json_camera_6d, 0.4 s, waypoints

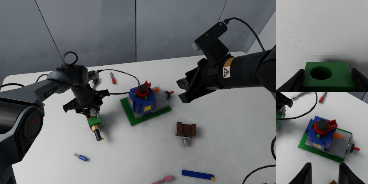R 121 -31 481, -43 4 90, 73 -58 37, 28. L -181 68 741, 1 54 84, 91 -35 21, 49. Camera 710, 0 -55 -83
{"right": {"position": [0.121, -0.031, 0.481], "rotation": [-0.535, -0.816, -0.219, 0.728, -0.577, 0.370], "gripper": 0.028}, "left": {"position": [-0.181, 0.068, 0.741], "rotation": [-0.404, -0.765, 0.502, 0.915, -0.346, 0.208], "gripper": 0.049}}

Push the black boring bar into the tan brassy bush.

{"right": {"position": [0.121, -0.031, 0.481], "rotation": [-0.534, -0.816, -0.220, 0.729, -0.576, 0.370], "gripper": 0.029}, "left": {"position": [-0.182, 0.074, 0.751], "rotation": [-0.398, -0.766, 0.505, 0.917, -0.337, 0.212], "gripper": 0.005}}
